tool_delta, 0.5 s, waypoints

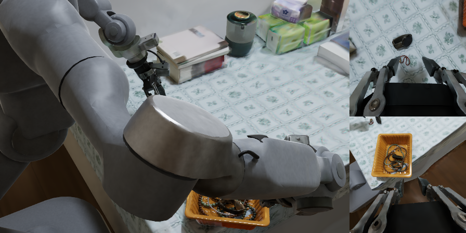R 229 784 647, 1 87 50, 100 -1 -1, 40. L -30 888 1153, 45 89 -3, -6 -1 -100, 61. Camera 957, 0 63 77, 100 0 0

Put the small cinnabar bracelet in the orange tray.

R500500500500500500501 L471479518501498500501
